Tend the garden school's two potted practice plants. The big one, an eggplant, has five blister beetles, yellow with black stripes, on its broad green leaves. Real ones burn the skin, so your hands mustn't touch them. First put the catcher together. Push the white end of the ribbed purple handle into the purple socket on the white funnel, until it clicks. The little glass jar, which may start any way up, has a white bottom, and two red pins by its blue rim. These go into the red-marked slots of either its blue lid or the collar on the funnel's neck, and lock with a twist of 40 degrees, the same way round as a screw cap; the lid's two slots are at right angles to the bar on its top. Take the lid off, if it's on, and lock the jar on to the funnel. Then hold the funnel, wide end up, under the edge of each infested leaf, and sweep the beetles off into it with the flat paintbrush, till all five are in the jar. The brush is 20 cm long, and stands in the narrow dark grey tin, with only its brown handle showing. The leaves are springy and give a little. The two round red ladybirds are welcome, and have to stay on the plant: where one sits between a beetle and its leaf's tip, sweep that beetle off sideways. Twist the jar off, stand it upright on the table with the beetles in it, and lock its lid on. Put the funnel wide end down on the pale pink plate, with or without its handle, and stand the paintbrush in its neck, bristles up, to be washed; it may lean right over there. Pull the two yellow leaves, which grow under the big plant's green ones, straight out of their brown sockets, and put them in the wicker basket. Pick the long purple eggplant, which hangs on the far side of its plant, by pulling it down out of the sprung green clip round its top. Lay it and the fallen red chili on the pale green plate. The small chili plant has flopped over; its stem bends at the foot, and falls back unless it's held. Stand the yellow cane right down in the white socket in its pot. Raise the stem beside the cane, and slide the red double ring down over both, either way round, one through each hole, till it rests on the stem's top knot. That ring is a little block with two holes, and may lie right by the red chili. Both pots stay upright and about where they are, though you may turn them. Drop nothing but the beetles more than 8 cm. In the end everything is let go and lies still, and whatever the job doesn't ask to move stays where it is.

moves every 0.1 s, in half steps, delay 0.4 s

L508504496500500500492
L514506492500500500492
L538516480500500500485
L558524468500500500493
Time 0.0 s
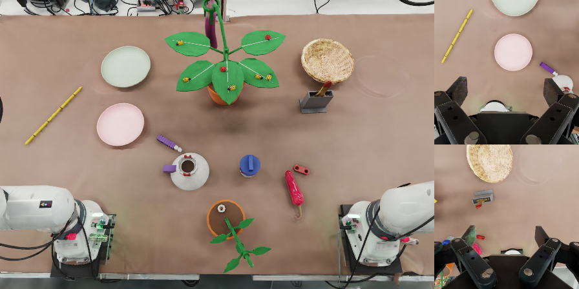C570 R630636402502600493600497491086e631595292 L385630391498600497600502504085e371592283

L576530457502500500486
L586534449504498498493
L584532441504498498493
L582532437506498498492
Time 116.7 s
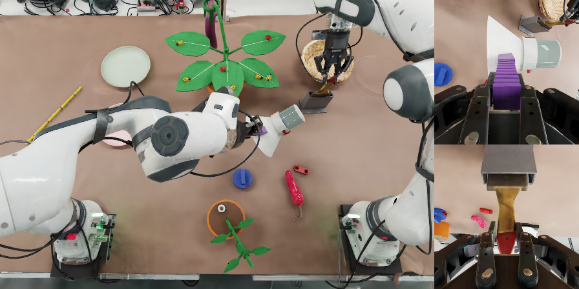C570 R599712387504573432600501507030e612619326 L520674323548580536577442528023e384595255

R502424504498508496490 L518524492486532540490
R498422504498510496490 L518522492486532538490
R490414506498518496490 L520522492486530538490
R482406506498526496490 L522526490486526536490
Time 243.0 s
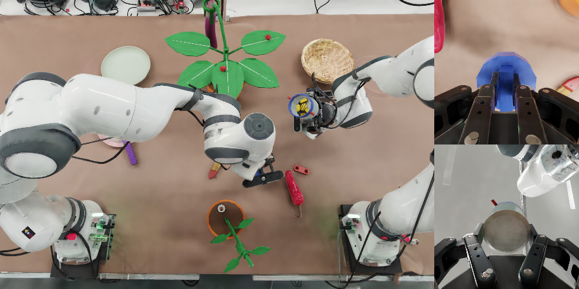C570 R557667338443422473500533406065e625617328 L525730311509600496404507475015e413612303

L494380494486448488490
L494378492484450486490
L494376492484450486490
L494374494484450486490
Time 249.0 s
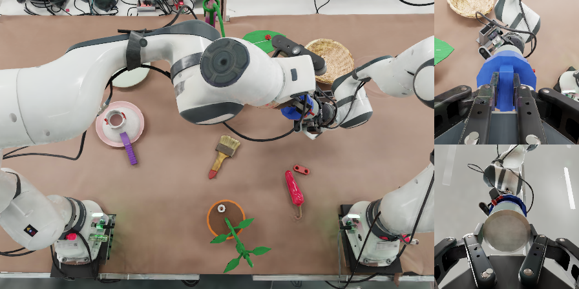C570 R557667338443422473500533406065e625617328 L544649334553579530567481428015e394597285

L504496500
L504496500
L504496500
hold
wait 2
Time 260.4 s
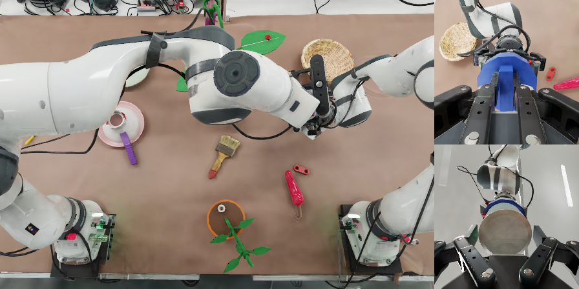C570 R556665337444423471503534406081e625616327 L550655335556578529510528405015e399600291

R498506498
R498506498
R498504498
R498504498
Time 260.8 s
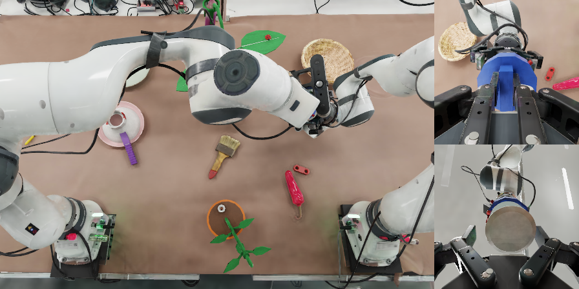C570 R557666338443423472501534406086e626616327 L550655335556578529510528404015e399600291

R498504498
R498504498
R498504498
R498504498
R502508500
R506512504
R516522510
R528534516
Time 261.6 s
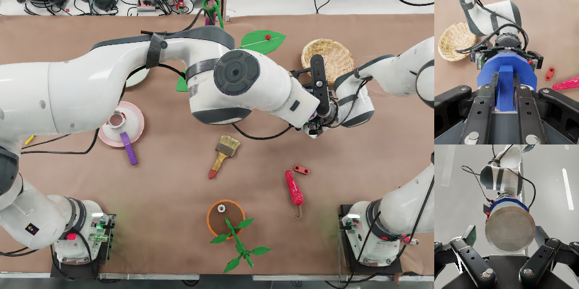C570 R557666338443423472500534406086e626616327 L550655335556578528510528404015e399600291

R542542524502500500482
R554548530504502498482
R556538538512506496467
R556526542518510492481
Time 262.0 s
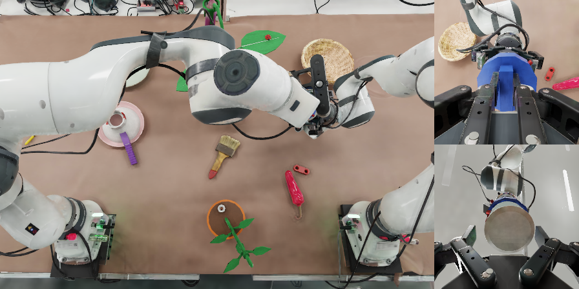C570 R557667338442423473499534406086e626616327 L550655335556578528510528404015e399600291

R550506542528514486469 L498508496
R544488538534516480483 L496516492498500504490
R538478538540518476484 L490540482496500508490
R532470536544518474500 L482564472494500514490
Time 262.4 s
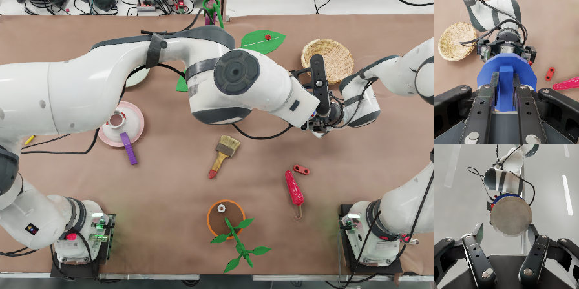C570 R564671342439425474496536407061e629618329 L550655335556578529510528404015e399600291

R522478538544516476500 L478584462492500516490
R514492542540512478500 L476596456490500518490
R508506544536510480500 L474598454490498518490
R502526552534508484500 L474598456490498518490
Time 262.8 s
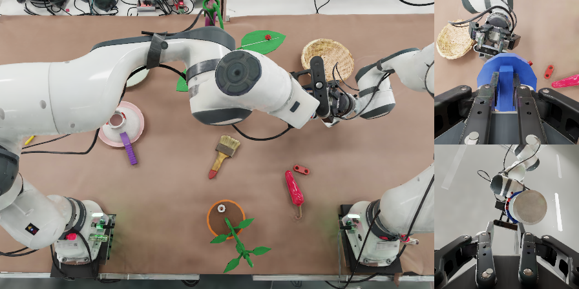C570 R570672350430434473488548413036e633615327 L549657334554579528509527404015e399600292

R500538562532508486500 L472596456490496518490
R501546570532506488500 L472596456490496518490
R502540556524502492500 L478572466492494512490
R502548562524502494500 L478572466492494514490
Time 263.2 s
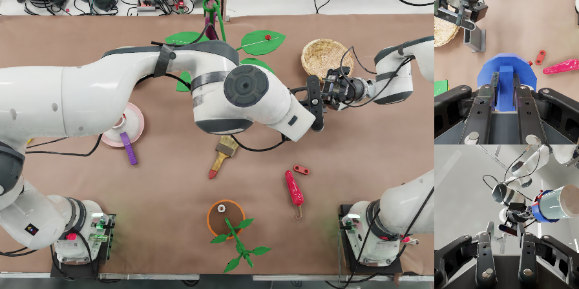C570 R572670357421447470486564425036e635610320 L546669329547585523505524403015e400601292

R503556570526502494500 L476576466492494514490
R501564580528504492500 L472586462490494518490
R500554564522500494500 L478570468492494514490
R498556564522500494500 L478574468492494514490
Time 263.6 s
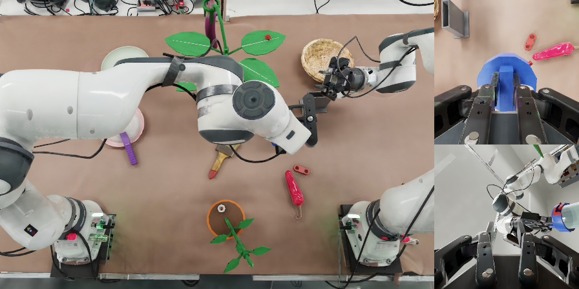C570 R572673365416456468486574435036e635610321 L544681324540590519502520402015e402602294

R494560566524502492500 L478578466492494514490
R489566572528504490500 L474588462492494518490
R490554556522502492500 L478572470494494514490
R482558554522500494500 L478576468494494514490
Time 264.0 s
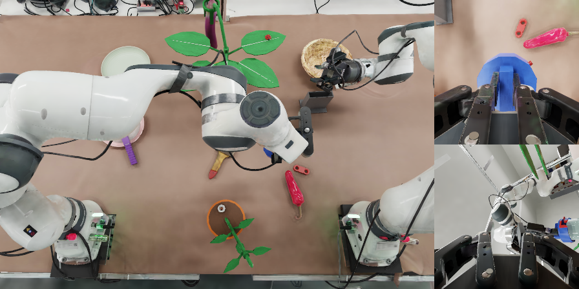C570 R571679374413464468486582445036e635614325 L541691319532593515500516401015e405604295

R474564552524502492500 L476580470494492516490
R468576556528504492500 L470588468494492520490
R472562544522502494500 L476570474496492516490
R466566542522502494500 L480574474496494514490
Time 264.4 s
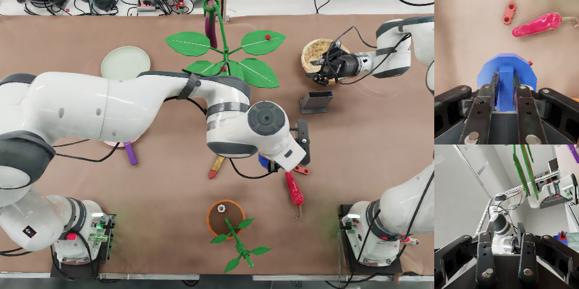C570 R571687384409472469488589456036e635618330 L538702314525596510498511401015e408607298

R460572542524504494500 L480576474496494516490
R454582546526508492500 L478584472496494518490
R448588546528508492500 L480586472496494518490
R444588548528510492500 L486584476498494514490
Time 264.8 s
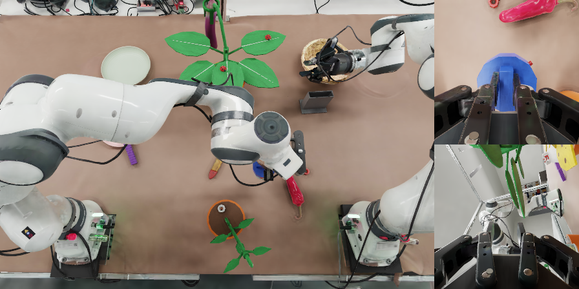C570 R567695390407480469491594467036e634622333 L535713309517598505498506400015e412610300

R446582546526510494500 L490576482498494512490
R458560538518506498500 L492554490502494510490
R464550534516506498500 L496544498504494506490
R468544534514506498500 L496536502506494504490
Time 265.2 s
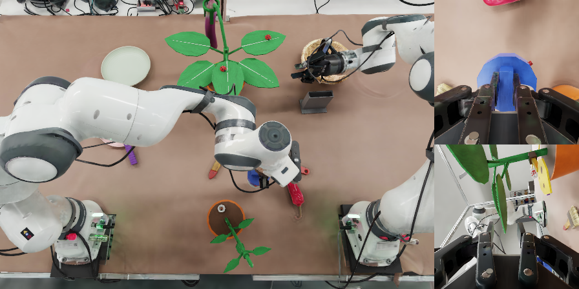C570 R562706394405490472495598481036e631625335 L532724304509600501497502400015e416613301

R470542534514506498500 L496532504506494504490
R470538530512504500500 L498530504508494504490
R474530526508502502500 L500526506508494502490
R476526522506502502500 L500526506508494502490
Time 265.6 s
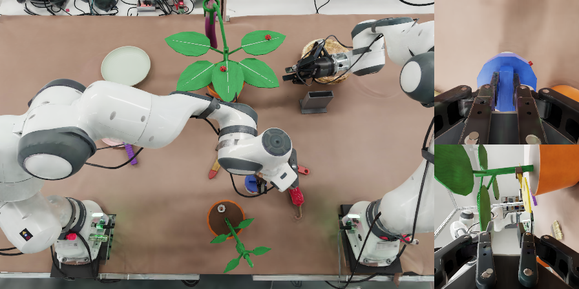C570 R557715398403496475499600491036e629628337 L531732302505600498497498400015e419617303

R478524522506502502500 L500528508508494500490
R478524522506502502500 L502528508510494500490
R480520520 L502526510510494500490
R482516518 L502526508510496500490
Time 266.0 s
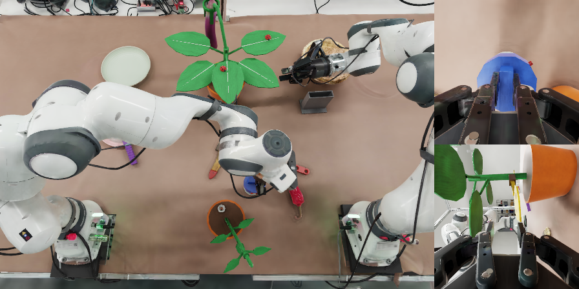C570 R555719400403500477500600497036e628630338 L530735301503600497497497400015e420619304

R484514516 L504526508510496498490
R484512516 L504524510510496498490
R484510516 L504522510510496498490
R486510512 L502518510510496500490
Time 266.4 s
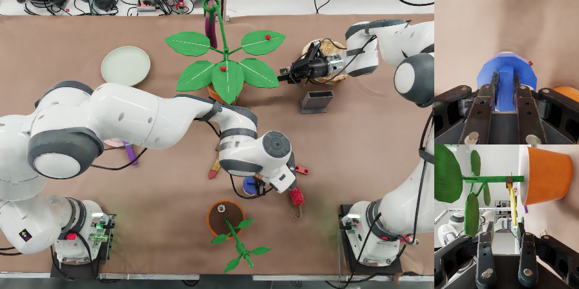C570 R554721401402501478501600499036e627631339 L530738301502600496498496400015e421620304

R490508510 L504514510510496500490
R492506508 L504512510510496498490
R492504508 L504510510512496498490
R492504508 L502510510512496498490
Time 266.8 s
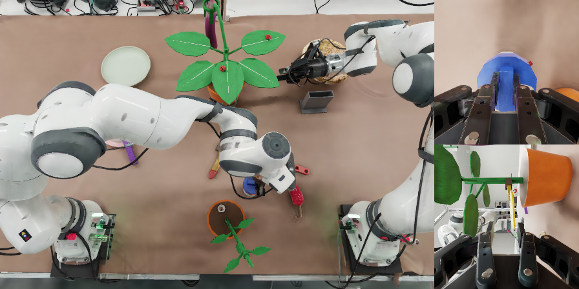C570 R553721402402500478501600499036e627632339 L530739301502600496497496400015e422621304

R492504508 L502510510510496500490
R492504508 L500510510510496500490
R492506506 L500510510510496500490
R494504504 L500512510510496500490
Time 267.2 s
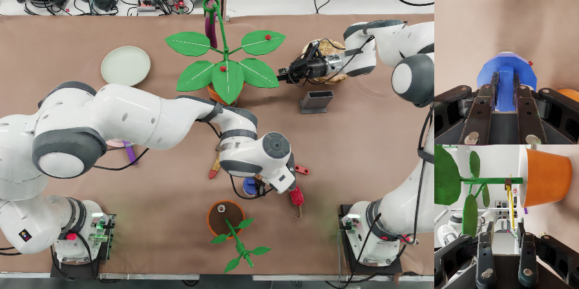C570 R553722402402500478500600499036e627632340 L530740301503600496497496400015e422621304

R496504502 L500512510510496500490
L500512510510496500490
L500512510510496500490
L500510510510496500490
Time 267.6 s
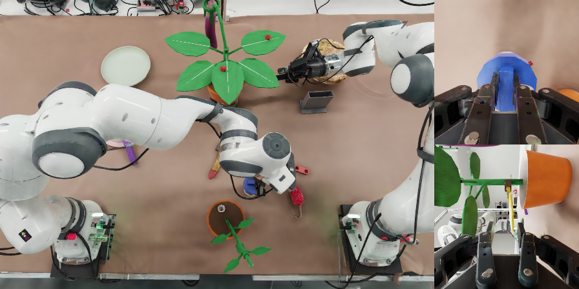C570 R552722403402500478500600500036e626633340 L530740301503600496497496400015e422621304

L500510506508496500490
L500508504506498500490
L498508504
L498508506
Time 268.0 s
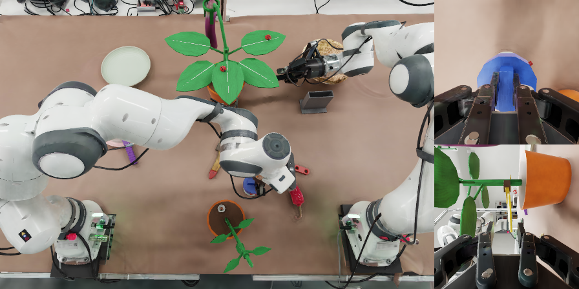C570 R552723403402500478500600500036e626633340 L530740301503600497498497400015e422621304

L498508506
L498508504
L498508504
L498508504
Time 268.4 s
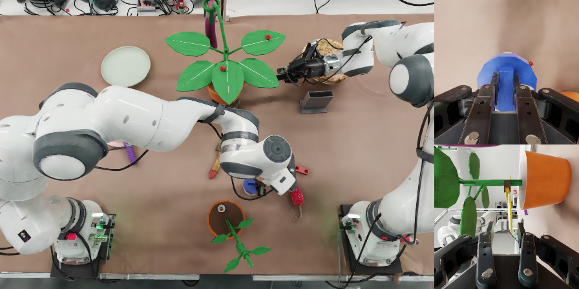C570 R552722403402500478500600500036e626633340 L530740301503600499498499400015e423621304

L498508504
L498508504
L498506504
L496506504
L496506504
L496506504
L496506504
L496506504502498500514
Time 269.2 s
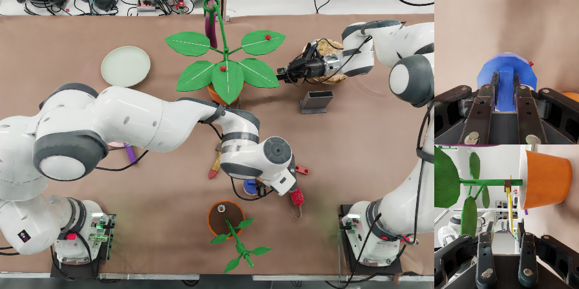C570 R552722403402500478500600500036e626633340 L531740302503600500499500400015e423621303

L496506504
L496506504500500500517
L496504502500500500508
L498500498498502500516
L500498496498502498513
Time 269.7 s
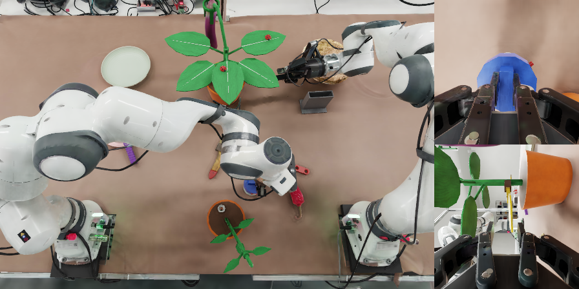C570 R552722403402499478500600500036e626633340 L531740302503600501499501400019e423621303

L500498496498502498512
L500498496
L498498496
L498498496
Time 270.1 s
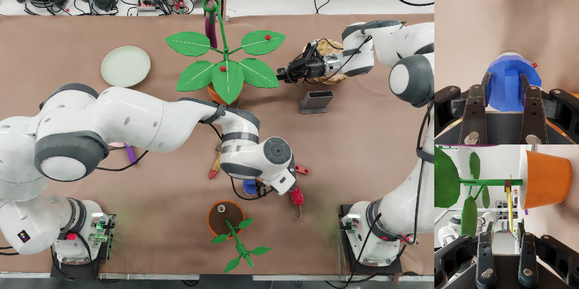C570 R552722403402499478500600500036e626633340 L530741302502600501500501400039e423621303

L496492496
L496486496
L496470496
L494452496
L492430498498504502506
L484414500498508502506
L472414504498516504512
L464422506496524504506
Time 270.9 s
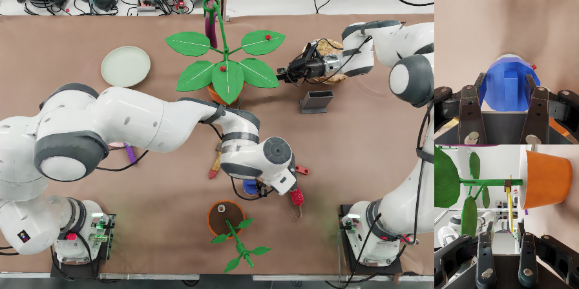C570 R552722403402499478500600500036e626633340 L531740302504600501500501400045e423621303

L454446510496534506512
L446468512496542506506
L440488510496548506512
L434496510496552508506
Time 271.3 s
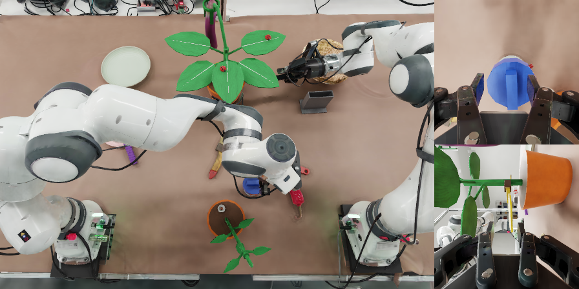C570 R552722403402499478500600500036e626633340 L533732303505600502496502400054e421618302

L434498510498556506511
L436496512500556504505
L436496514502556504505
L436496518504556502500
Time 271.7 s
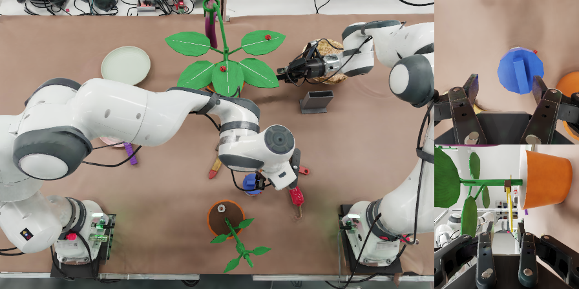C570 R552722403402499478500600500036e626633340 L530728306504600502476503403066e418616303

L438500520504558502500
L438504522504558502500
L438510522506558502500
L440514522506558502500
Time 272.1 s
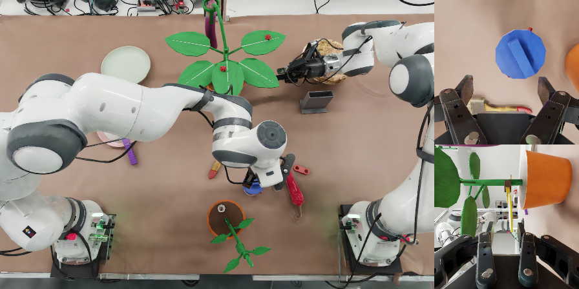C570 R552722403402499478500600500036e626633340 L524730308502600500451501413074e415615305

L440516520506558502500
L440518520504558502500
L440518520504558502500
L440518522504558502500
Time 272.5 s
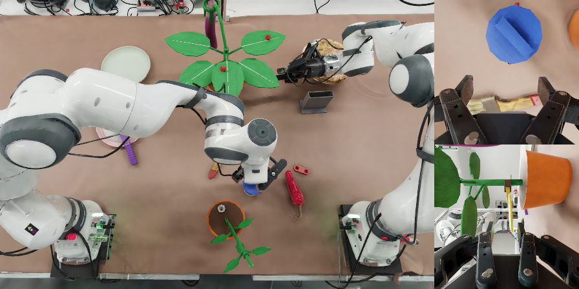C570 R552722403402499478500600500036e626633340 L519732312501600500429501430074e412614307

L440518522506558502500
L442518520506558502500
L442516520504558502500
L444516518504558502500
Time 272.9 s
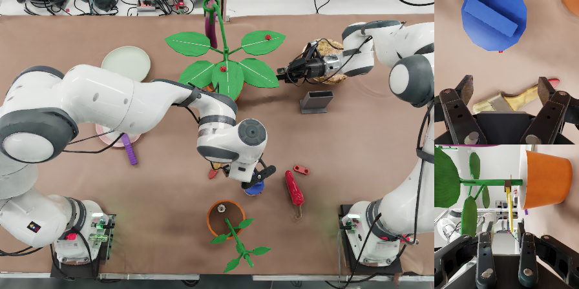C570 R552722403402499478500600500036e626633340 L514737315501600501412501452074e409613310

L444516520504556502500
L444518520504556502500
L444518518504558502500
L446518516502556502500
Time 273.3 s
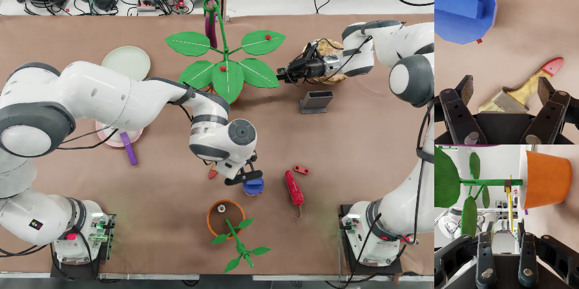C570 R552722403402499478500600500036e626633340 L509741318501600503402502478074e407613312

L456512510502542502500
L460510508502536502500
L464508506502534500500
L466508504500534500500e472496514
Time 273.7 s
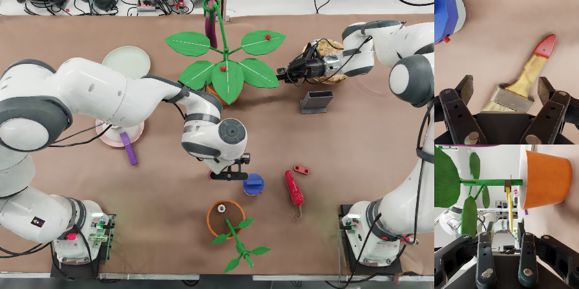C570 R552722403402499478500600500036e626633340 L504745322501600504400501506074e404613314

L468506504500528500500e474496514
L468506504500524502500
L472510502498524500500
L472512500498526500500
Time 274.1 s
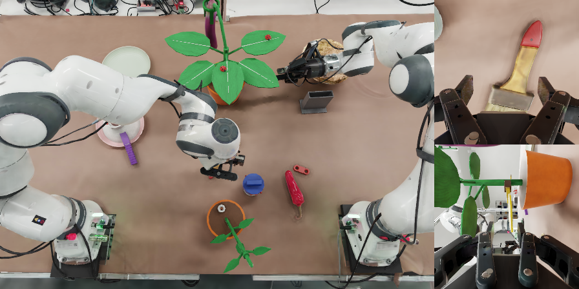C570 R552722403402499478500600500036e626633340 L500747324502600505403500523074e402613316

L474512498498522500500
L476510498498520500500
L482508496496514500500
L484504494496510500500
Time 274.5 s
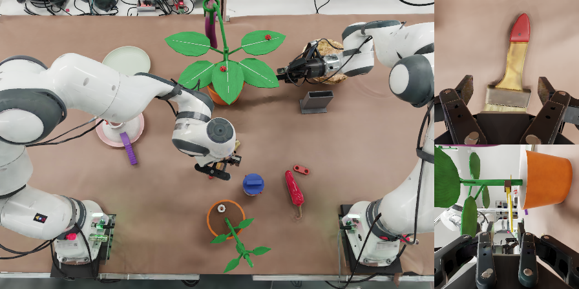C570 R552722403402499478500600500036e626633340 L498748326502600506406500534074e400613317

L486504492496506500500
L488504492496506500500
L488504490496506500500
L488504492496506500500
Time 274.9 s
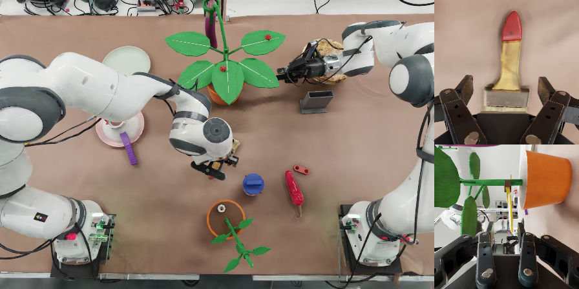C570 R552722403402499478500600500036e626633340 L496749327502600507409499541074e400613318

L488504492496504500500
L486504492
L486504492
L486504492
L486504492
L486504492
L488504494
L492502496
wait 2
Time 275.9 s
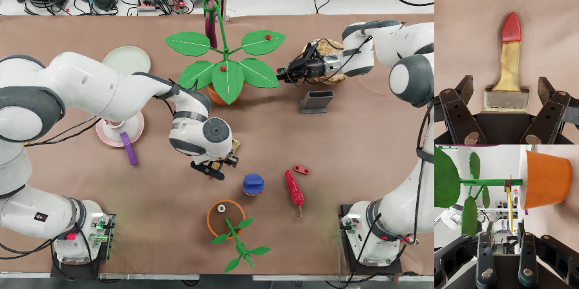C570 R552722403402499478500600500036e626633340 L496749326502600506409500541074e399613318

hold
hold
hold
hold
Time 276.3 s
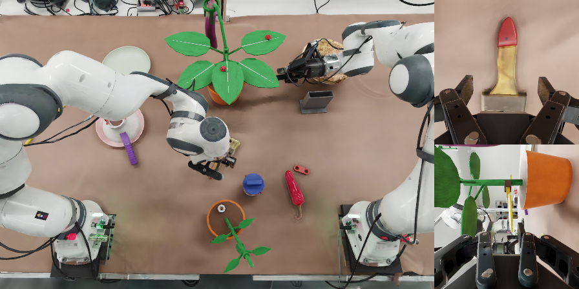C570 R552722403402499478500600500036e626633340 L494750326502600505409500542074e398613319

hold
L502504502
L502510502
L502522504
L502534504
L502544506
L504548504
L508546504
L512532504
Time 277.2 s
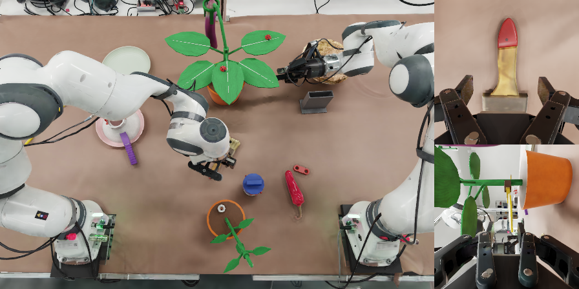C570 R552722403402499478500600500036e626633340 L494750326503600505410500544074e398614319

L514524506
L516518508504494500500
L516518510504494500500
L514520510504494500500
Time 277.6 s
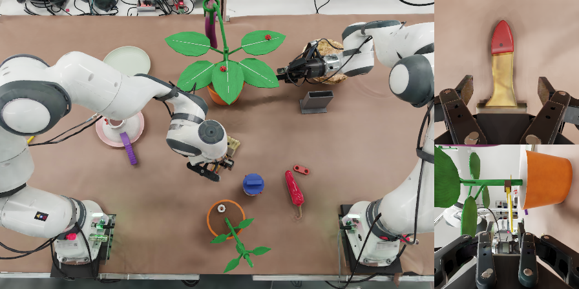C570 R552722403402499478500600500036e626633340 L493757325502600504411501545074e399617322

L514518510504494500500
L514518510504494500500
L514516510504494500500
L514512510504494500500
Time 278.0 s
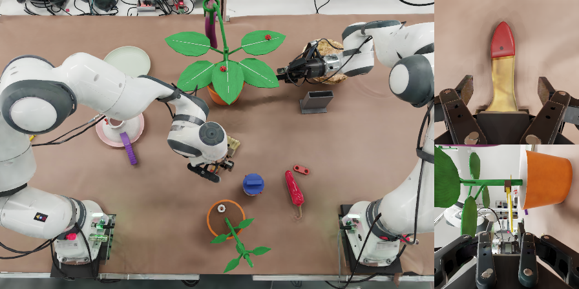C570 R552722403402499478500600500036e626633340 L493760325502600503411500546074e401619323

L514508510502494500500
L514504510502492500500
L512504510504494500500
L510502510504494500500
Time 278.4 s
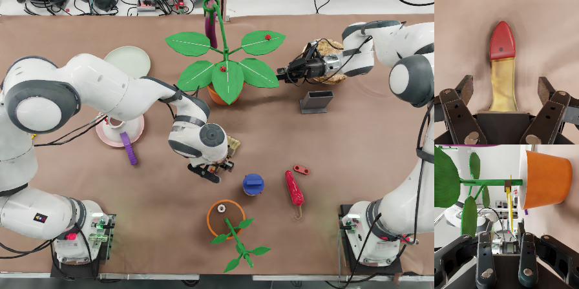C570 R552722403402499478500600500036e626633340 L493761325502600504411500546074e402620324

L510502508504494500500
L510502508504494500500
L510502508504494500500
L510502508504494500500
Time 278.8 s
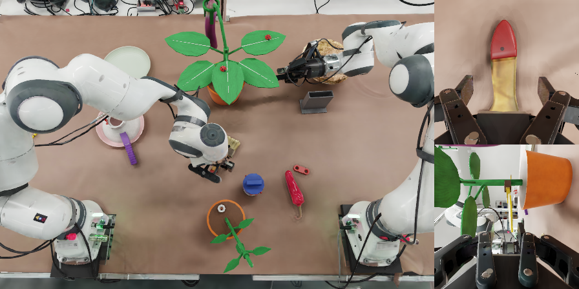C570 R552722403402499478500600500036e626633340 L494762326502600503411500546074e402620324

L510502508504494500500
L510502508504494500500
L508502506
L504500504
hold
L500500504
L498500504
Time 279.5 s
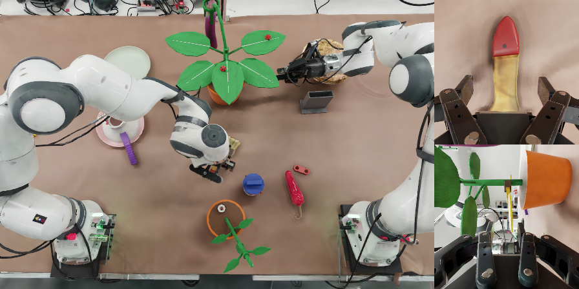C570 R552722403402499478500600500036e626633340 L495762326502600505410500544074e403620324

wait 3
L500500502500500500460
L500500502500500500460
L500500502500500500460
L500500502500500500460
